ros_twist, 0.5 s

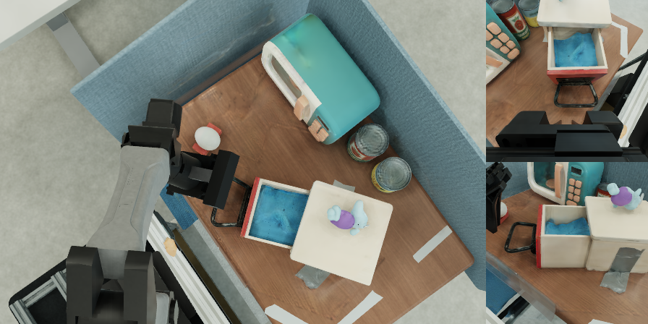R 200 155 48, 34 -44 -83, -78 -62 1, 21. Camera 208 28 1029, 8 12 -99, 82 -57 0

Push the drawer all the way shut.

twist: {linear: {x: 0.055, y: -0.097, z: -0.021}, angular: {x: -0.04, y: 0.04, z: 0.05}}
gripper: {position: 0.026}
